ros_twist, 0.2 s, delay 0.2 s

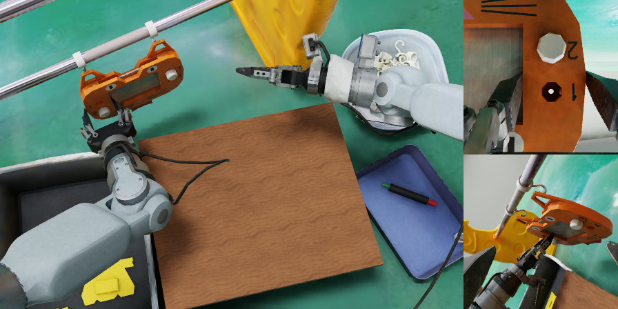R 600 -65 316, 42 90 -13, 43 -33 -84, 100. L 635 224 216, 89 21 -40, -24 97 -2, 55. Camera 114 61 1193, 35 -8 -94, -21 -98 0

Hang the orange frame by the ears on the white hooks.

right_twist: {linear: {x: 0.000, y: 0.000, z: 0.000}, angular: {x: 0.00, y: 0.00, z: 0.00}}
right_gripper: {position: 0.100}
left_twist: {linear: {x: 0.029, y: 0.007, z: -0.006}, angular: {x: 0.00, y: 0.00, z: 0.00}}
left_gripper: {position: 0.041}
